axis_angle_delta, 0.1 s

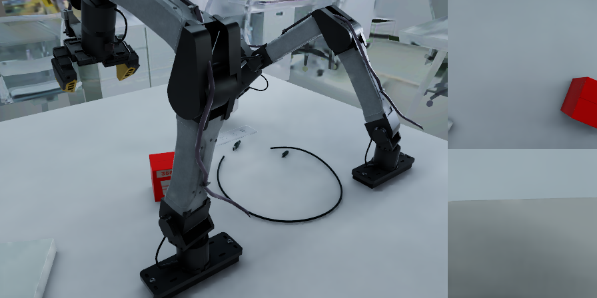R 525 -129 79, 61 28 -74, 46 -89 4, 86. L 273 354 326, 48 -1 -87, 2 -100 2, 94. Camera -492 598 589, 71 -52 -48, -59 -81 0

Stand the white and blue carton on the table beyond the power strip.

right position: 3.8 -1.8 0.6; rotation: 0.54 -0.53 -0.65 4.3; gripper: 8.3
left position: 0.0 0.0 0.0
